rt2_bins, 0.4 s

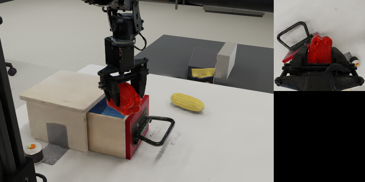R 278 22 148, 1 0 -100, -89 46 -1, 45. Camera -162 -201 399, 81 37 -45, 41 -91 0

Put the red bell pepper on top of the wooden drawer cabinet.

0 134 172 138 128 128 128 119
